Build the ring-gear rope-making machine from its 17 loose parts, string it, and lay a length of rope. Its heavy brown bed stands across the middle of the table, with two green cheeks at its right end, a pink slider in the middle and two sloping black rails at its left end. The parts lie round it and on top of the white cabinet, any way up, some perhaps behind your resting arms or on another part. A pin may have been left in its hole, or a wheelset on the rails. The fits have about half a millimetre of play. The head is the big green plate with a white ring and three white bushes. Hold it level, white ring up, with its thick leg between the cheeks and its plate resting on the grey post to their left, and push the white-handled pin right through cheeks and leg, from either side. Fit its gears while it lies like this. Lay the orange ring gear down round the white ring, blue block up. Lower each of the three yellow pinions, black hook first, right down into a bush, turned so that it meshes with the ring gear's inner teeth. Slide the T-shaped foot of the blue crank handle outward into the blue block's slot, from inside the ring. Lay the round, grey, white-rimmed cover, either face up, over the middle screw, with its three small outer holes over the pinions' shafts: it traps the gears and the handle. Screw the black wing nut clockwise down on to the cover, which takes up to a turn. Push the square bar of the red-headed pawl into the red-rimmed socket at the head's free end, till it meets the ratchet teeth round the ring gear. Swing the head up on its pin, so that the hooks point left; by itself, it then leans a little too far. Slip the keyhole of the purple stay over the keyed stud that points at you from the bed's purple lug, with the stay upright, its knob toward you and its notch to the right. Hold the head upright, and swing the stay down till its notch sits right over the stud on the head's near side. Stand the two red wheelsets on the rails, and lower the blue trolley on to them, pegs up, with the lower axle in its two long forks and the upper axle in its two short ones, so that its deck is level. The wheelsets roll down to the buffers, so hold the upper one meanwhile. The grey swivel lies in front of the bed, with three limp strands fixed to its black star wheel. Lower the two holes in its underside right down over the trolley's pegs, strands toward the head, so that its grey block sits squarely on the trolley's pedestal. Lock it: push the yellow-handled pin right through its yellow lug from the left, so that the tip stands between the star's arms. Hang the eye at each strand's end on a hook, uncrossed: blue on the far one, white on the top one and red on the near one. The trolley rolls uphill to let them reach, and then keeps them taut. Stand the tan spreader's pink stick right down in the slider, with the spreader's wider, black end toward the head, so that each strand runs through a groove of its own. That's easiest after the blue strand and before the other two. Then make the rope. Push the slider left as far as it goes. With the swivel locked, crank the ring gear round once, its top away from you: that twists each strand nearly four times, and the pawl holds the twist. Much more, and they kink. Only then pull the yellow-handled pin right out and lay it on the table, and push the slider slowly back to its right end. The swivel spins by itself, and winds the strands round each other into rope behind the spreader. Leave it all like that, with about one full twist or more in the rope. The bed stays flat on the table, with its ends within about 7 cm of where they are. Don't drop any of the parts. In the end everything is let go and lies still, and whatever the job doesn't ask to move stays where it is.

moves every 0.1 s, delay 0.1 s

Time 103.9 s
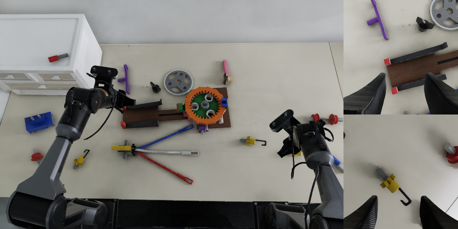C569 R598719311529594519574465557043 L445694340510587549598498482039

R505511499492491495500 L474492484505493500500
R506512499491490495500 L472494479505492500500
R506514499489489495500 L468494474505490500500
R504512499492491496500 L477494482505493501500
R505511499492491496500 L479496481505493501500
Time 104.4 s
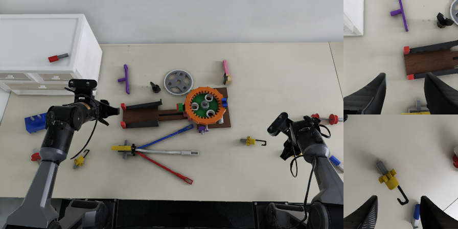C569 R600723311533594512564469570043 L433691331504585553600498495039

R505512499491490496500 L477498476505491501500
R506515498489488496500 L472499470506489501500
R504511499492491497500 L479498479505492501500
R504511499492491497500 L480500479505492501500
R504511499492491496500 L481502478505492501500
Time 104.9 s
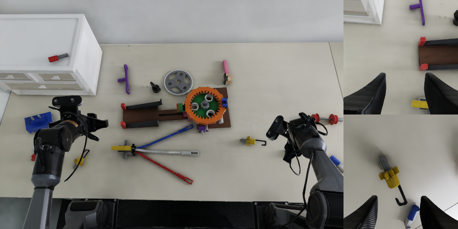C569 R601727310535593506554474580043 L425692320498582557600498506039

R505511498491491496500 L481504476505491502500
R504510499492491497500 L485503480505493501500
R503508499494493498500 L488501486504494501500
R504510498492491497500 L492499493503497502500
R505512498490489496500 L496498499503499501500
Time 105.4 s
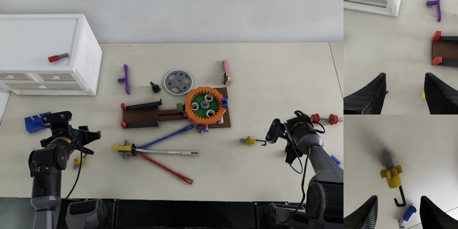C569 R603730309538593501545480587043 L419694312491580559599499517039

R506514497489488496500 L497497501
R504510498492491497500 L498497502
R504509498493492498500 L499497502
R503510497492492498500 L500497502
R504511497491491498500 L500498502
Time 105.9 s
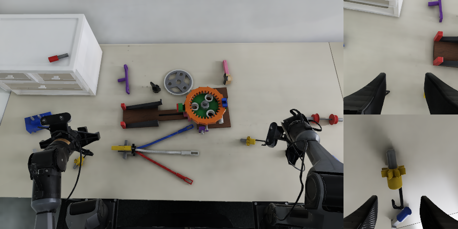C569 R604733309541591497533488594043 L418694311490579560599499517039

R504512497491491498500 L500498501
R504509497493492498500
R502506498495495498500
R501504498497497499500
R501504498497499499500
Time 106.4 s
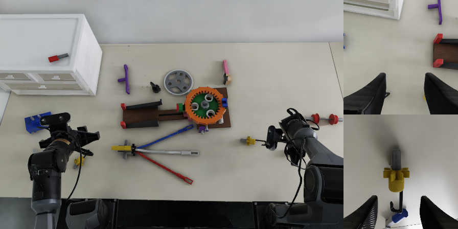C569 R605735309543590494525494597043 L418693311490578561599499517039

R501504498
R501503498
R501502498
hold
hold
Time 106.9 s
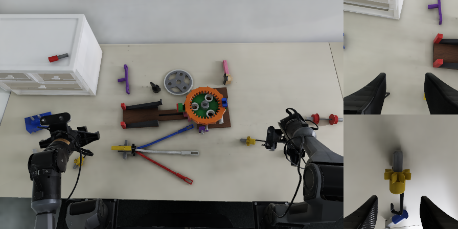C569 R605736309543590493524496597043 L418693311490578561599499517039

hold
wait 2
R504508498500500501500
R507514498
R508518498500500502500
R506513499
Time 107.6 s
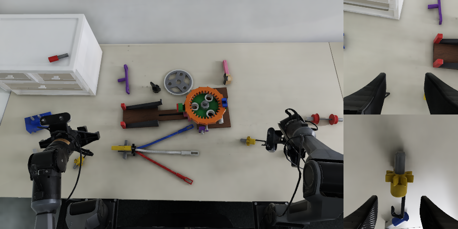C569 R606739308543590492523498597043 L418693311490578561599499517039

R505511500
R504510500
R505510500
R505510500
R504508500
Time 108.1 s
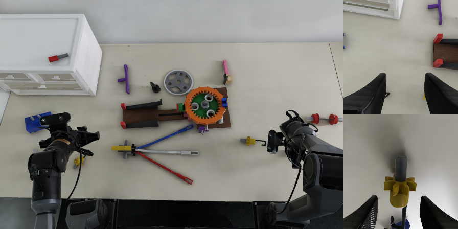C569 R608743308543590492522498597043 L418693311490578561599499517039

R504508500
R504509500
R503507500
R502505500
R501503500
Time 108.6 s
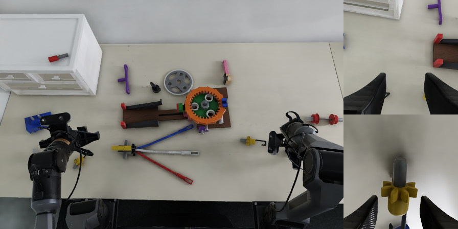C569 R609745308543590492522498597043 L418693311490578561599499517039

R501502500
hold
hold
R500501500500501501460
R500501500500501500460
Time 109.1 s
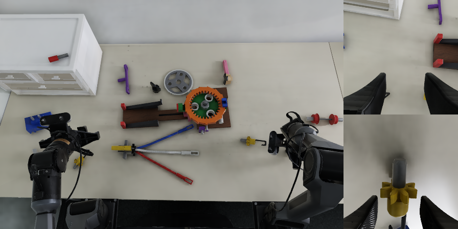C569 R610746308542590492523498597035 L418693311490578561599499517039

R500501500500500500472
R500500500500500500479
R499500500500500500479
R499500500500500500479
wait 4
R500491500 L511497510499505497489
R500481500 L523494519498510494489
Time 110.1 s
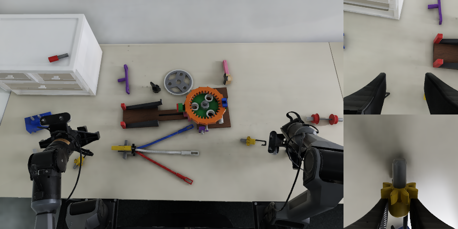C569 R610746308542590492523498597021 L418693312490578561599499517036

R500478500 L527493521498512493495
R492476508503502503490 L533494523497513491500
R483478517507503506490 L536494523497514491500
R480480519508503507490 L534495521497513491500
R473484523509503509490 L535495521498514491500
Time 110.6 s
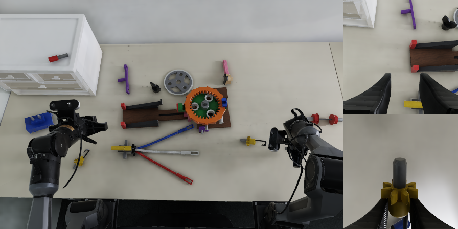C569 R607740309538592493526496596021 L429690320507579560600490501028

R468486527510503511490 L537495522498514491500
R468488527510503511490 L536494521498514491500
R466487528511504512490 L537493521498514491500
R464486530512503512490 L539493520498514490500
R466485530512503512490 L538493519499514491500
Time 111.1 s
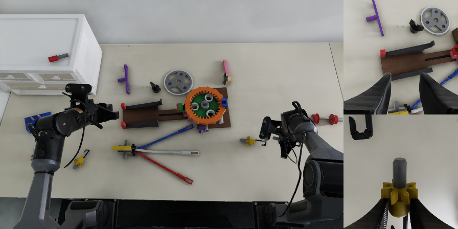C569 R595738317525597501533491594021 L442687329526579556597480484028

R464483531512502513490 L539493518499514490500
R463480532513502513490 L541493518500514490500
R463480531513502513490 L540493517500514490500
R462478531513502513490 L541493517500514490500
R461476531513502513490 L542493517500514490500
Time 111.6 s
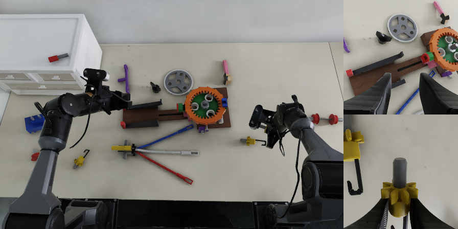C569 R582735327509599511540486590021 L456684337545574550589469467028

R462474530513501513490 L542493516500513490500
R461472530513501514490 L542493515500513490500
R461470529513501514490 L542492514501514489500
R461469528513501514490 L542492513501514489500
R461467527513501514490 L543492512502514489500
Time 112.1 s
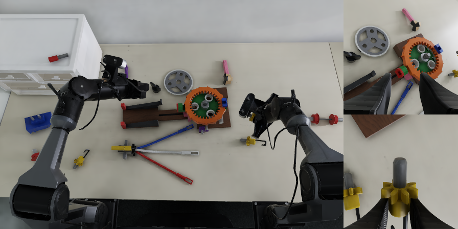C569 R567729336493597523547483587021 L471681345562566543577459452028

R461466526512501514490 L543492512502513489500
R461464526512501515490 L543492511502513489500
R460462524512501515490 L543492511502513488500
R461461523512501515490 L544492510502513488500
R461460522512500515490 L543492509502512488500
